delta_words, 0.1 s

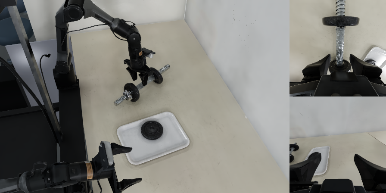R -41 813 470, 89 32 33, 29 14 -94, 100. L -23 913 965, 11 98 -15, 70 -18 -69, 59. Camera 994, 0 73 69, 100 0 0

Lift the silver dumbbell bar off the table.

L right 3 down 21 near 3 tipright 1 close 2
